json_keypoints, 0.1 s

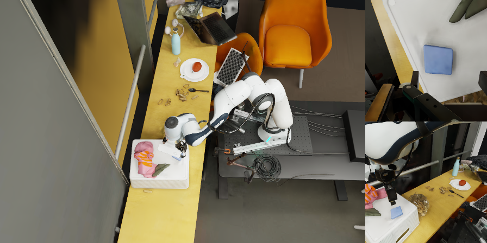R 611 256 268, -2 5 -100, 95 -31 -4, 78. Camera 509 979 2082, 3 -45 -89, -100 -7 -1
{"arm": {"points": [613.7, 250.4, 387.9, 564.3, 271.4, 269.9, 657.4, 240.5, 266.2]}}

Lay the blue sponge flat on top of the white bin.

{"arm": {"points": [612.4, 248.7, 388.8, 560.1, 270.5, 272.3, 653.2, 241.2, 266.1]}}
